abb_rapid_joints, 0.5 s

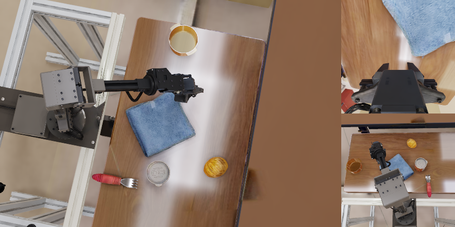R joints 21 9 26 9 44 103, 298 134 76, 15 15 -98, -99 -3 -16, 31. Camera 291 -103 1170, -2 15 -99, 99 16 0
MoveAbsJ [21.3,9.3,25.5,8.7,43.8,103.4], vmax, fine, tool0;
g_MoveTo 31.0;

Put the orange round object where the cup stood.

MoveAbsJ [9.2,10.2,27.2,16.2,40.5,100.1], vmax, fine, tool0;
g_MoveTo 37.6;
